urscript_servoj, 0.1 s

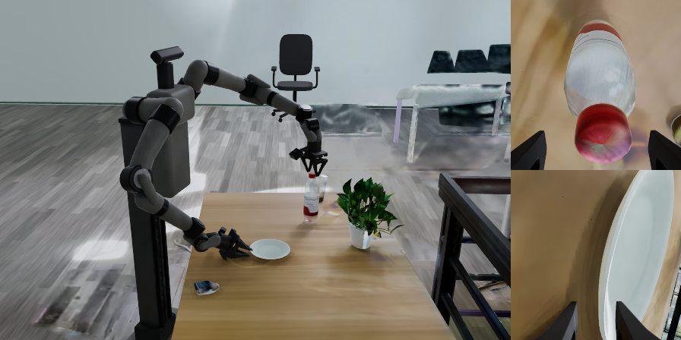R joints -5 53 -60 -97 -61 9 13, 342 -103 18, 67 53 -51, 40 33 86, 21. L joints -53 52 -53 -83 -24 -20 -75, 494 254 228, 0 0 -100, -77 64 0, 58. Camera 898 -1602 922, -31 89 -34, 94 33 0
servoj([-0.0833, 0.9218, -1.0539, -1.6872, -1.0721, 0.1614, 0.2261]) # right
rq_move(196) # right
servoj([-0.9225, 0.8996, -0.9245, -1.4459, -0.4171, -0.3503, -1.3035]) # left
rq_move(91) # left

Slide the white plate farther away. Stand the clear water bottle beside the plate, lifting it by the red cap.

servoj([-0.0584, 0.8798, -1.0018, -1.6842, -1.1054, 0.1474, 0.1868]) # right
rq_move(194) # right
servoj([-0.9066, 0.8914, -0.9245, -1.4331, -0.4348, -0.3538, -1.2879]) # left
rq_move(203) # left
